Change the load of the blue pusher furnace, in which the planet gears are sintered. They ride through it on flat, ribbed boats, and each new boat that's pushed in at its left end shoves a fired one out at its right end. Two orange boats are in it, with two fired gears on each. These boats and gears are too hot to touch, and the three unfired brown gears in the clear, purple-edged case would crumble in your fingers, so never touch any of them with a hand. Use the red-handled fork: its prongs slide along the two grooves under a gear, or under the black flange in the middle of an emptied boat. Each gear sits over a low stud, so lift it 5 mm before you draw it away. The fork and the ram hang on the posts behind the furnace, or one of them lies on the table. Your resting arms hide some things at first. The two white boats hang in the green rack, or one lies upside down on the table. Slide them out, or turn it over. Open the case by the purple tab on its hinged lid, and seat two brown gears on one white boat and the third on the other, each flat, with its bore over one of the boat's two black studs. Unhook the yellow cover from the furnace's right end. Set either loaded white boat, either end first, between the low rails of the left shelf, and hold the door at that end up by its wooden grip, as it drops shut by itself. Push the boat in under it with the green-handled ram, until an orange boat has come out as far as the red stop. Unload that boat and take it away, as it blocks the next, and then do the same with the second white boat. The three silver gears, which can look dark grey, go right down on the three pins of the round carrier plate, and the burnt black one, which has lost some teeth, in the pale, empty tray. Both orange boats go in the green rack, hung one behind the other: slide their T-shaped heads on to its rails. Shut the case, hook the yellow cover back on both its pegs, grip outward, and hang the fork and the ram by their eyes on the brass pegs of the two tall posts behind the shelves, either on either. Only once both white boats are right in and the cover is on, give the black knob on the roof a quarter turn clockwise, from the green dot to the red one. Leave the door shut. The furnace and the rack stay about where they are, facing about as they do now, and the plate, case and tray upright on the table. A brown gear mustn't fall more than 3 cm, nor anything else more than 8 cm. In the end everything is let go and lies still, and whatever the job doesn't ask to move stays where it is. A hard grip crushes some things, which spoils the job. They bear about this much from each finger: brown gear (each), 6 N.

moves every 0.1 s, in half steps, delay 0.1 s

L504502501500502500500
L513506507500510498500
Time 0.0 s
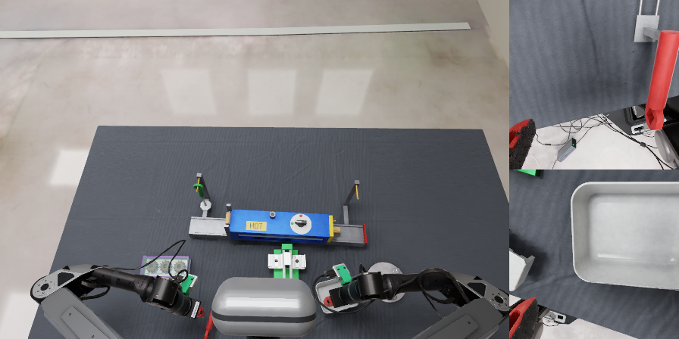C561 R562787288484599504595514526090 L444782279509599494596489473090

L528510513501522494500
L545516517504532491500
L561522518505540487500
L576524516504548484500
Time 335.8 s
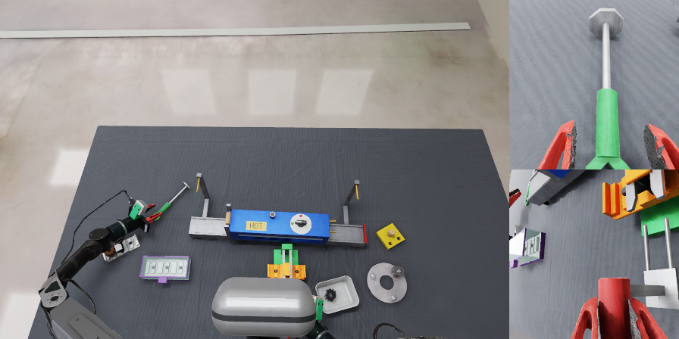C561 R521787282445554563569572499018 L400805374558549565575499434037

R498472500
R498472501
R497470503
R497480503
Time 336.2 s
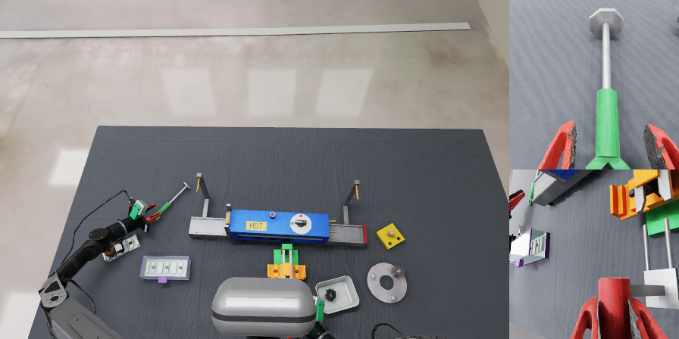C561 R521783282445555563569572498018 L400805374558549565575499434037

R498490501
hold
hold
L493496494501504504500
L469484474502512509500
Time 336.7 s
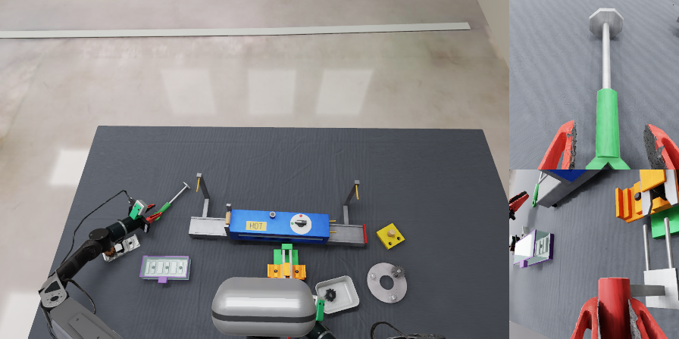C561 R521781282444554563569573498018 L400805373558549565575500434037

L436468448501522515500
L397462421495526521500
L370464396488528526500
L352472377481524530500
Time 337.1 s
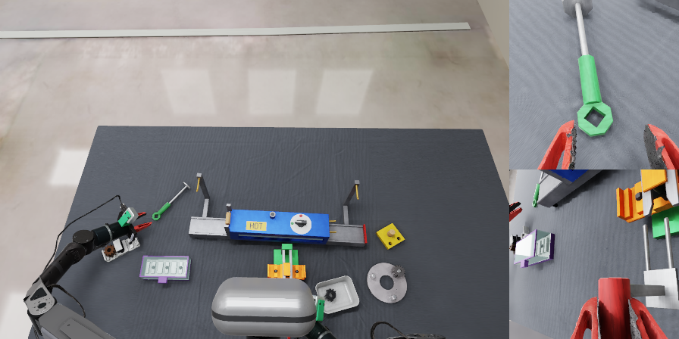C561 R521781282444554563569573498018 L391801360564557551560504420037

L355476374477518530500
L378478390478512526500
L418484430486504517500
L461488473494500507500
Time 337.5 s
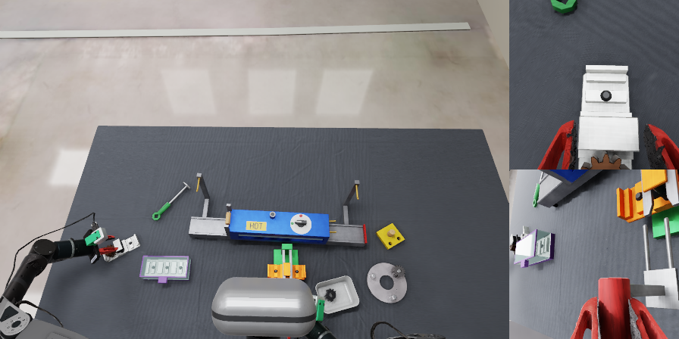C561 R521781282444554563569573498018 L366798337558575532548501412037

L491494494
hold
hold
hold
L505508505500500500526
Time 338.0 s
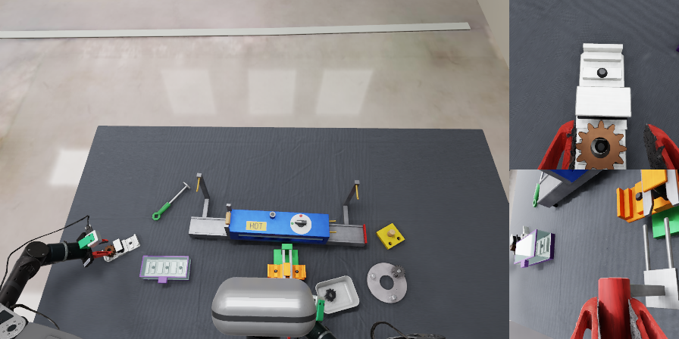C561 R521781282444554563569573498018 L363797335556577531548500412037

L512518511502500500526
L512516509500500500513
L513520507
L513522507
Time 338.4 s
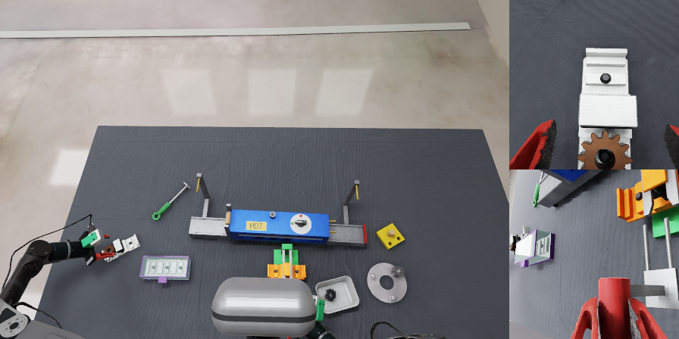C561 R521781282444554563569573498018 L365799336556577531548501412063

L515526507
L517526508
L515526507
L515526506
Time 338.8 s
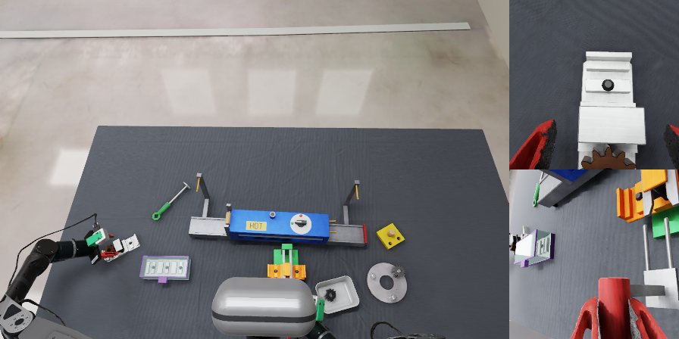C561 R521781282444554563569573498018 L367802338556577531548501412063

L512520503
L508514500
L504510501
L504508501
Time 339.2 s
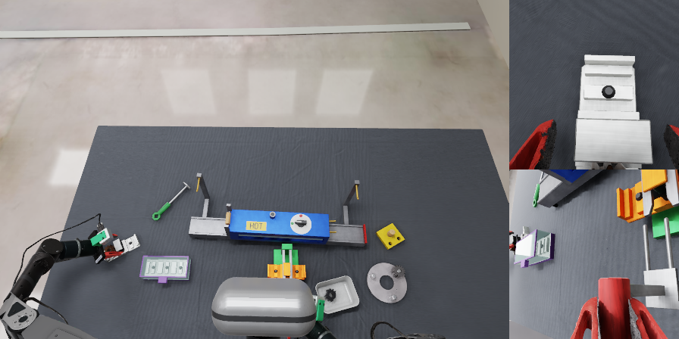C561 R521781282444554563569573498018 L369805339556577531548500412063

L502508500
L500506498
L500506498500500500460
L500504498502500500460
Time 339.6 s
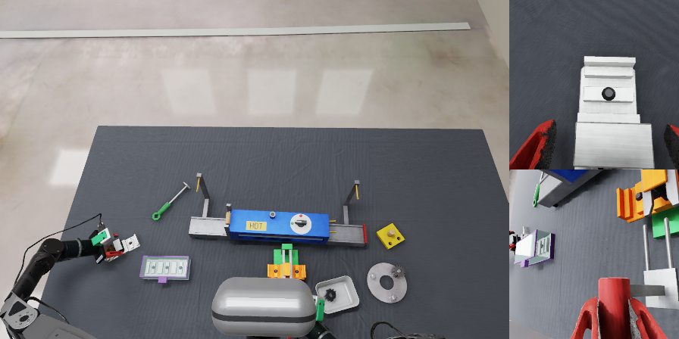C561 R521781282444554563569573498018 L369805339556577531548500412055

L500504498500500500460
L496506499500500500460
L499504498500500500460
L502504499500500500460
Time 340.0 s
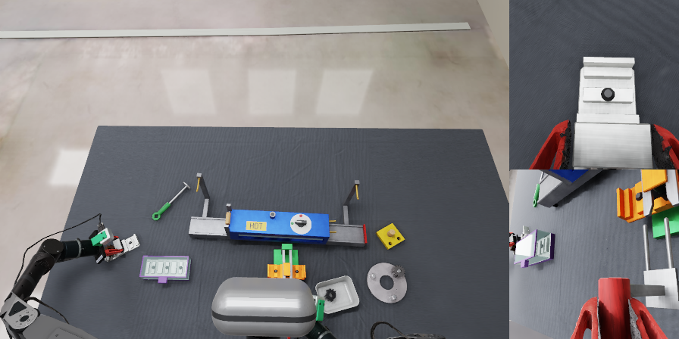C561 R521781282444554563569573498018 L369805339557576531548500412044

L500492498
L497480497
L499472498
L496464499
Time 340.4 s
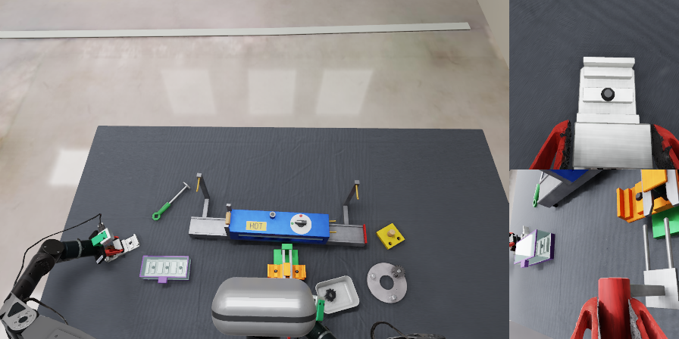C561 R521781282444554563569573498018 L369805339556577531548501412044

L495454505
L498452510
L500450510
L500450508
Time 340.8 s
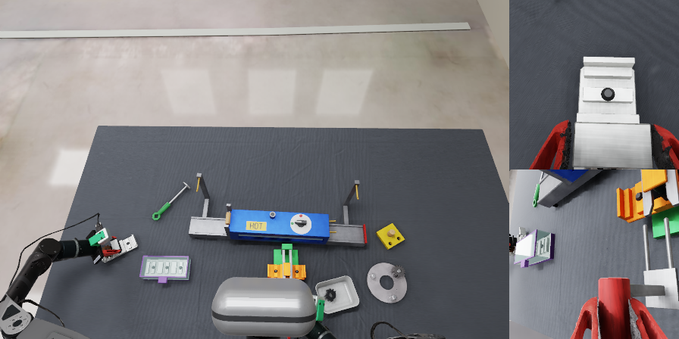C561 R521781282444554563569573498018 L369801338555578530548500412044

L500454508
L498464508
L500474508
L503480507
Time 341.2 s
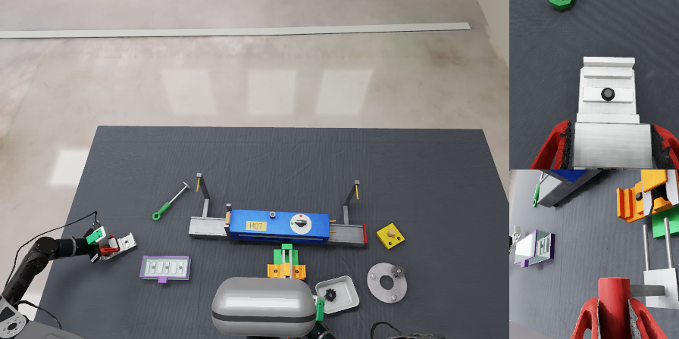C561 R521781282444554563569573498018 L369797338555578530548501412044

L503480507
L503480507
L503480507
L501484506
L501490504
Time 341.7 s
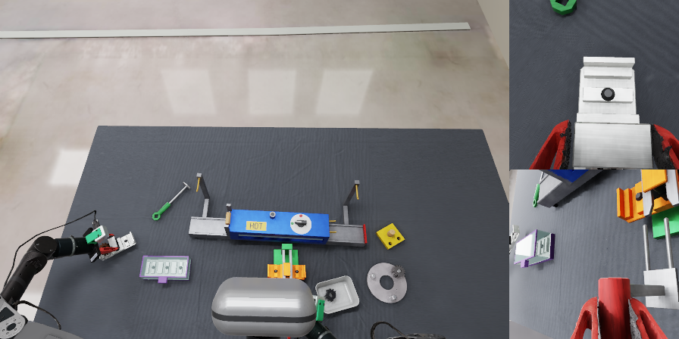C561 R521781282444554563569573498018 L369796338556577531548501412044

L500496502
hold
hold
hold
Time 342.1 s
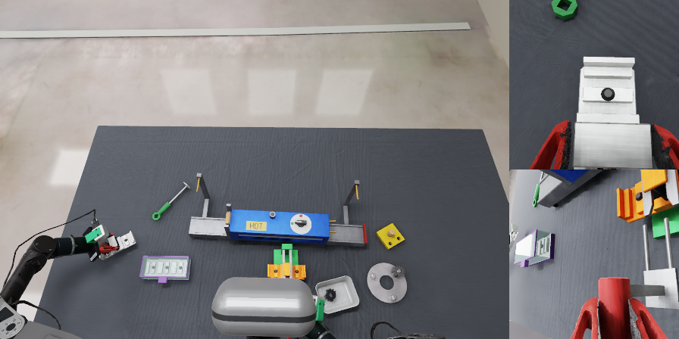C561 R521781282444554563569573498018 L369795339556577531548501412044

L547494517499510498490
L662472556496534491490
L788436585497562487490
L734444571503552488490
L744424552507558496490
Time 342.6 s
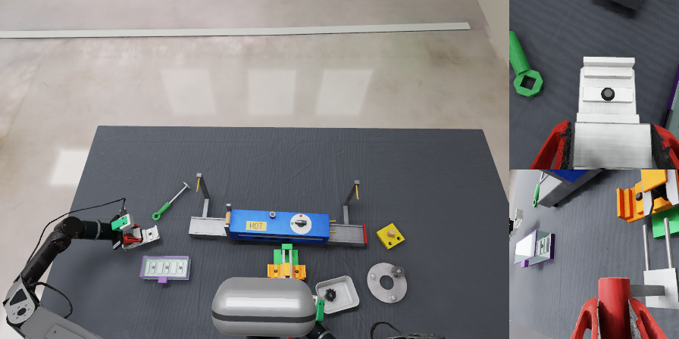C561 R521781282444554563569573498018 L408787349568573511522495403044

L725418521506556510490
L700418513509550506490
L619450511510530500490
L532486505506510501490
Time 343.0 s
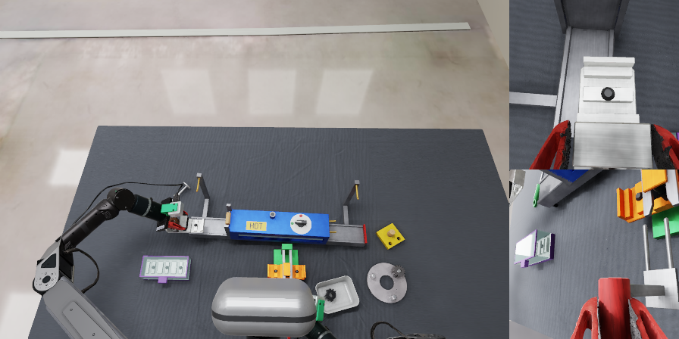C561 R521781282444554563569573498018 L440774351565576495493498400044

L493502503
hold
L503502503
L503502503
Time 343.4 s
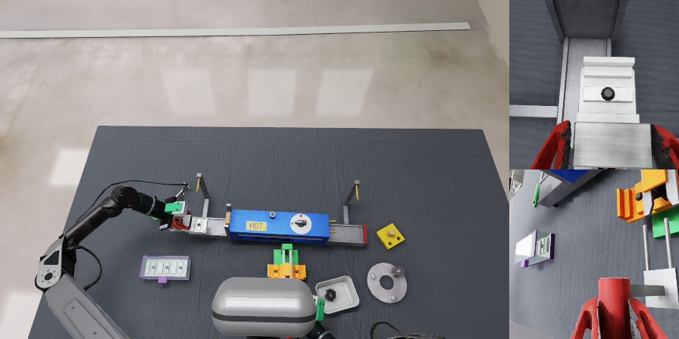C561 R521781282444554563569573498018 L439775351564577495494499400044

L503500503
L501500502
hold
L532524512
L595568526
L623582520
L591554496495508497490
L538522488495508497490
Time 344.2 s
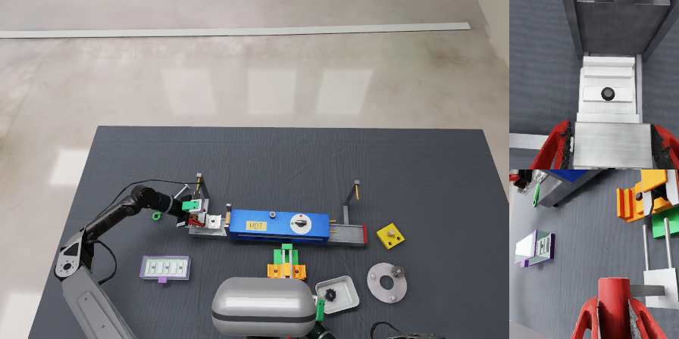C561 R521781282444554563569573498018 L452785356564577497495500400044

L500504498
L494504499
L499502496
L499502496
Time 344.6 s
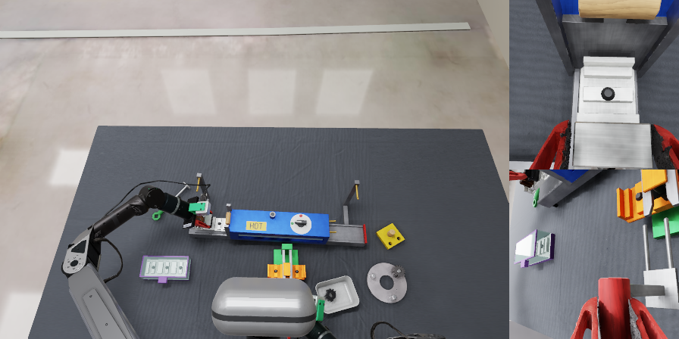C561 R521781282444554563569573498018 L455786355565576495493499400044

L499502498
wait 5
L498508500
L495522503
L495526503502500500490
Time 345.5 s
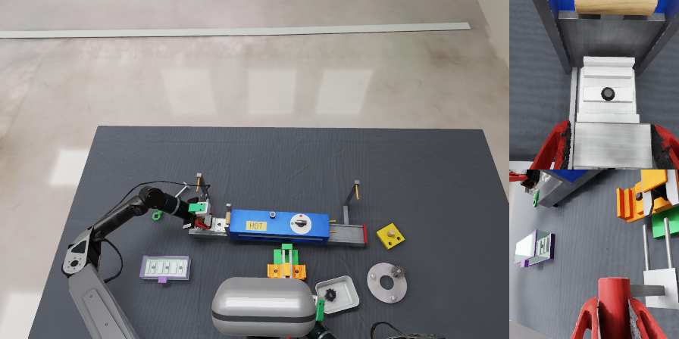C561 R521781282444554563569573498018 L454788355564576494493499400044

L500518502
L503506503
L503500503
L503498503
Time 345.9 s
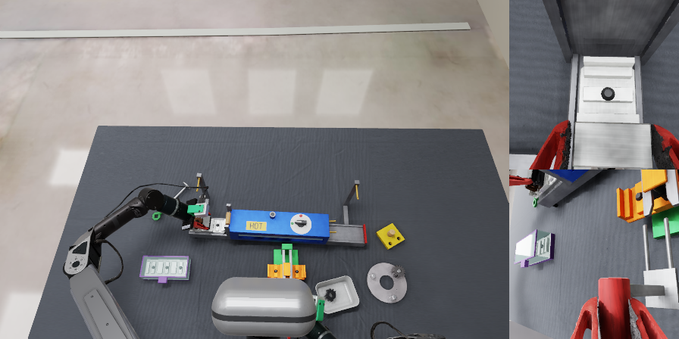C561 R521781282444554563569573498018 L453790355564576495493499400044

L503498503
L503498503
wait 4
L502502500
L502504500
L502508499
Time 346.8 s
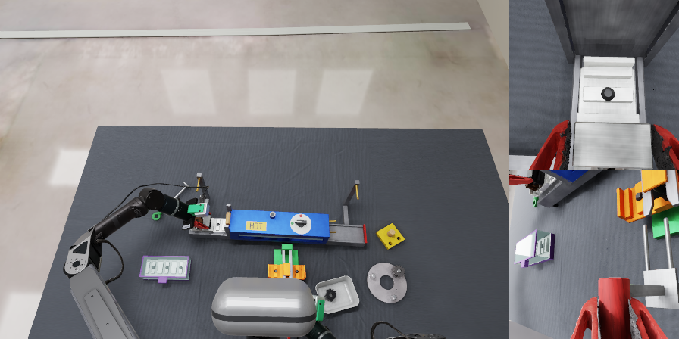C561 R521781282444554563569573498018 L454790356564576495493500400044

L503510497
L503512497
L503512497
L503510497
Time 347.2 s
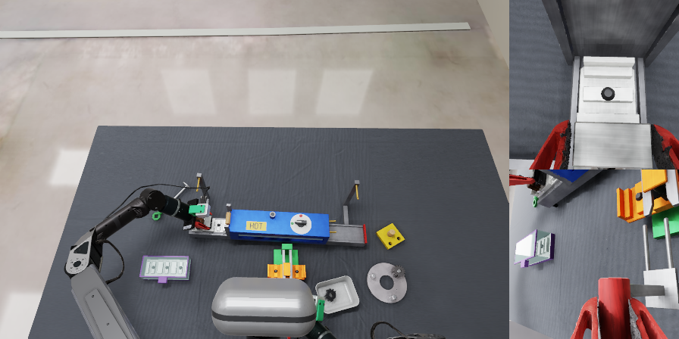C561 R521781282444554563569573498018 L454791355564576495493500400044

L501510496
L501508496500502502514
L501506496500502502514
L500504498498502500512
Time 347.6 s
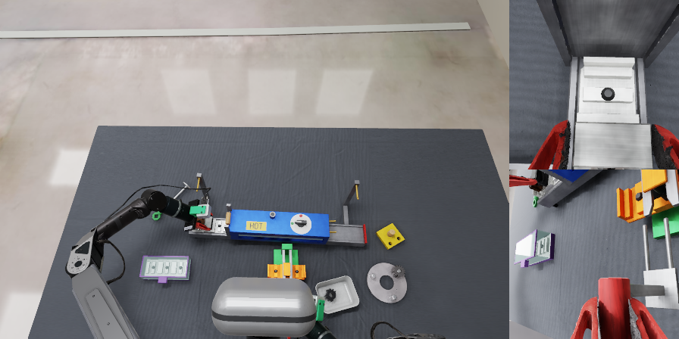C561 R521781282444554563569573498018 L455792355564576495492500400055

L499506496
L497510495
L497508495
L497506495
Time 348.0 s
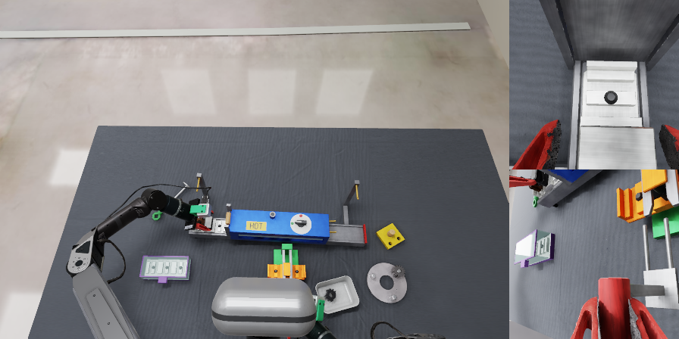C561 R521781282444554563569573498018 L455791356565576495492500400057

L493494496
L489482495
L488478497
L485472503
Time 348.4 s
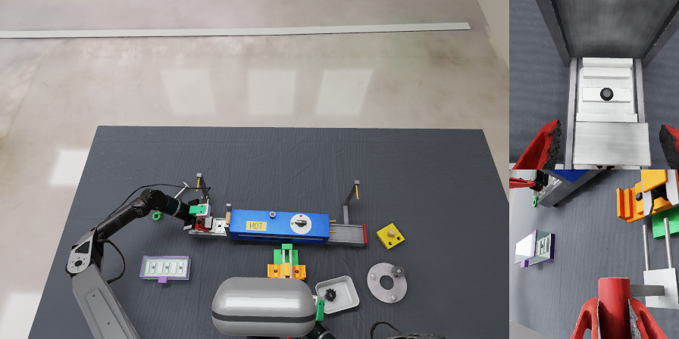C561 R521781282444554563569573498018 L454790355564576494492499400057

L485470503
L489476504
L493486503
L496494499
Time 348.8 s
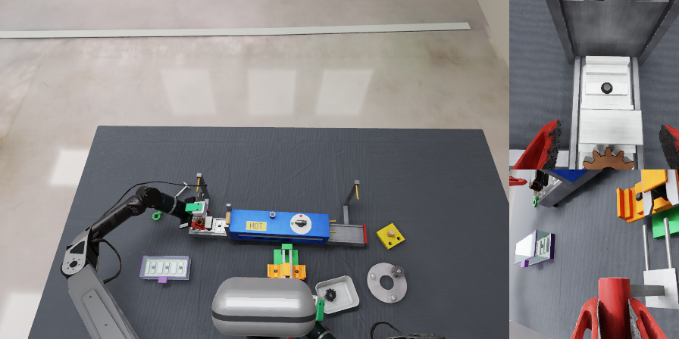C561 R521781282444554563569573498018 L452787356564576495492500400057

L498496500
L498496500
L498496500
hold
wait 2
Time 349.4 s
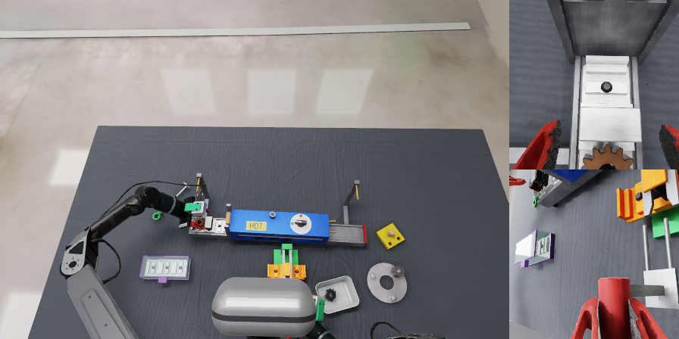C561 R521781282444554563569573498018 L452786356564576495492500400057

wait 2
L481496510499482496500
L436488528499446485500
L384482541501420478500
L373490526500432482500
L419504504499466494500
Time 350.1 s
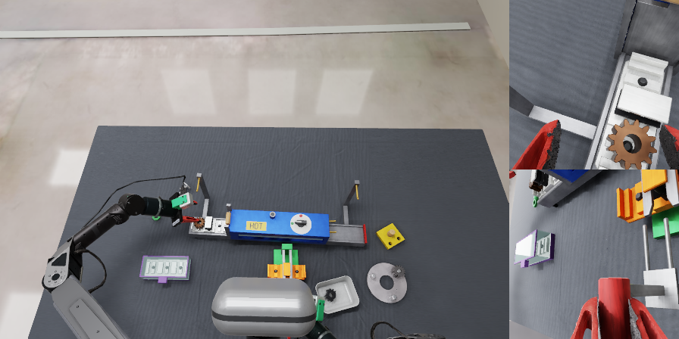C561 R521781282444554563569573498018 L440782362571568520528499404057

L474508496498490500500
L503506497
L504506499
L502506499
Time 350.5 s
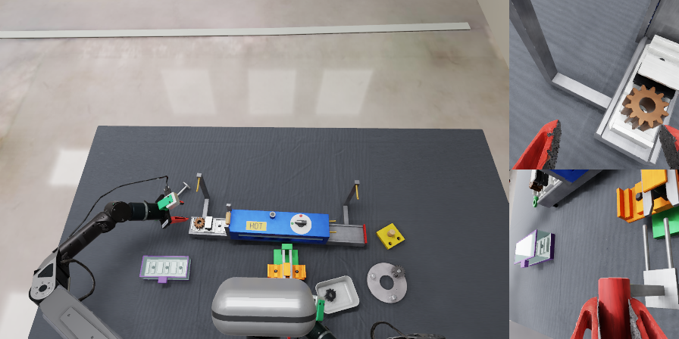C561 R521781282444554563569573498018 L433782362569567526537498407057

L502506499
L502506499
L502504500
hold
hold
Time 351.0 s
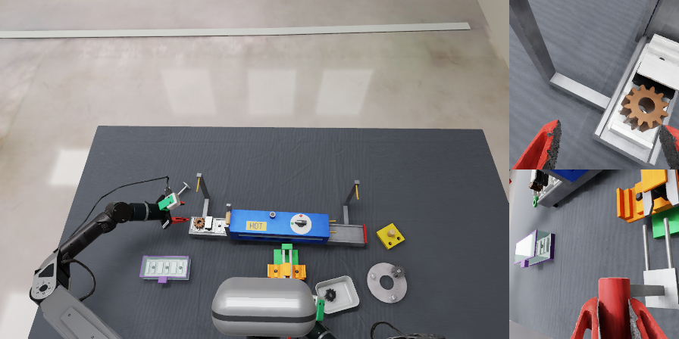C561 R521781282444554563569573498018 L434782362570567526537498407057

hold
L486514509501492496500
L442548530502474492500
L381594542501452494500
L329628537500436500500
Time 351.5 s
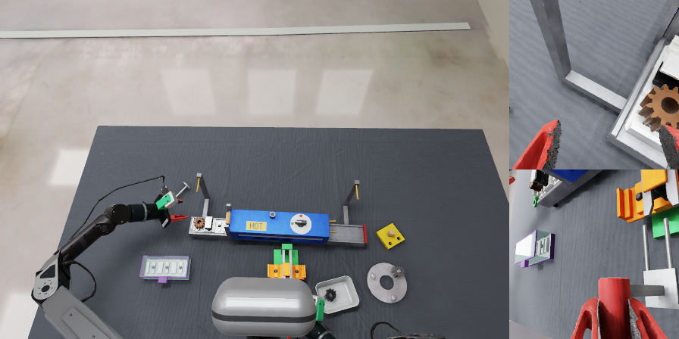C561 R521781282444554563569573498018 L428787367569563535547498412057

L314632513499438506500
L358600492496456509500
L431550486495480505500
L481514494
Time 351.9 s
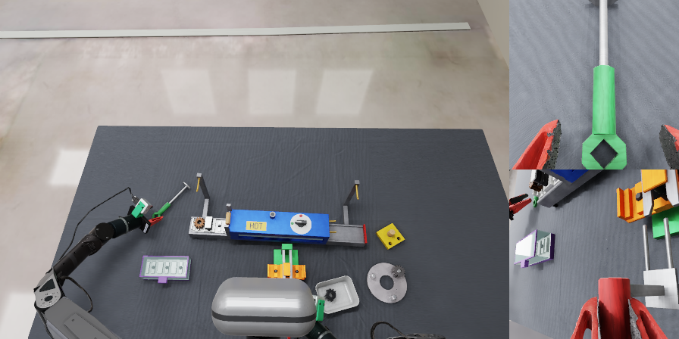C561 R521781282444554563569573498018 L398807371550565557575501434057

hold
L501496502
L500496502
L500496502
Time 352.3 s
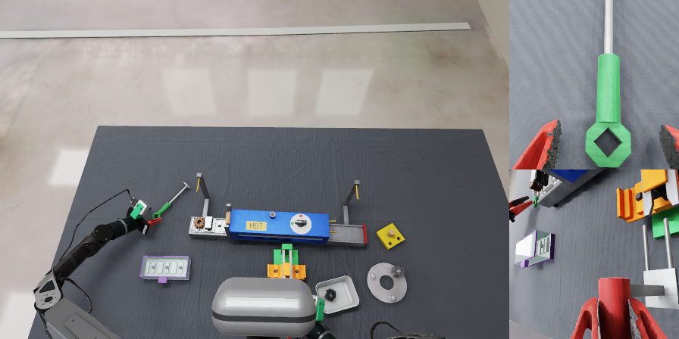C561 R521781282444554563569573498018 L398808370550565557575500434057

L508504508500500500480
L515510514500502500480
L518512512500502498490
L519514515
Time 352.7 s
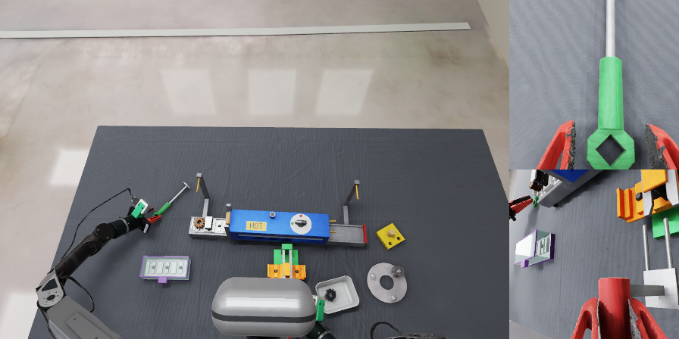C561 R521781282444554563569573498018 L399809372550565558575501434038

L519516517
L514514509
L517514508
L512518509
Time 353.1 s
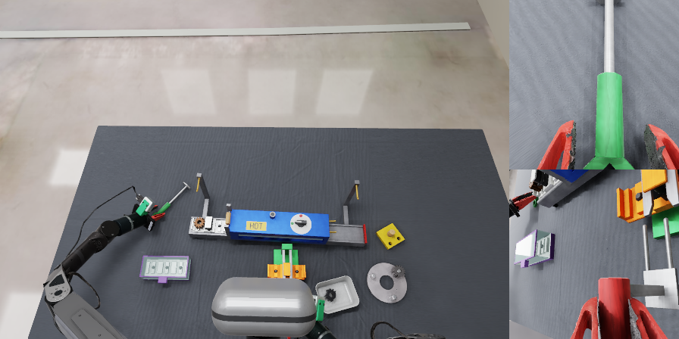C561 R521781282444554563569573498018 L402811375550564558575500434038

L514520511
L518522512
L515516507
L512512503
